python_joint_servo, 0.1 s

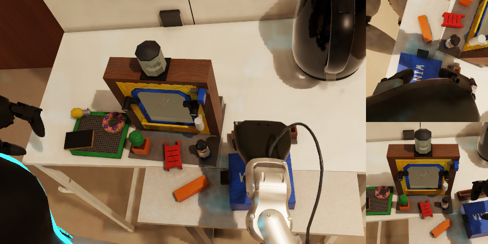R joints -5 -37 16 -29 -50 25 34, 269 -127 90, -6 38 -92, 92 38 9, 46, tips -31 56 128, -30 110 124, -56 44 54. L joints 19 72 22 -10 3 -16 -31, 227 257 162, -9 -26 -96, 89 -45 4, 32, tips 7 67 131, 4 106 135, 43 41 59. Camera 22 -196 708, 44 27 -86, 21 -96 -20
right.servo_j([-0.081, -0.642, 0.288, -0.504, -0.867, 0.444, 0.591])
right.gripper.move(0.046)
right.move_thumb(-0.031, 0.056, 0.128)
right.move_index(-0.030, 0.110, 0.124)
right.move_middle(-0.056, 0.044, 0.054)
left.servo_j([0.333, 1.252, 0.386, -0.179, 0.047, -0.282, -0.539])
left.gripper.move(0.032)
left.move_thumb(0.007, 0.067, 0.131)
left.move_index(0.004, 0.106, 0.135)
left.move_middle(0.043, 0.041, 0.059)

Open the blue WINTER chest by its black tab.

right.servo_j([-0.071, -0.568, 0.352, -0.540, -0.950, 0.576, 0.649])
right.gripper.move(0.042)
left.servo_j([0.391, 1.258, 0.465, -0.156, -0.030, -0.273, -0.616])
left.gripper.move(0.029)
left.move_thumb(0.007, 0.066, 0.131)
left.move_index(0.005, 0.107, 0.135)
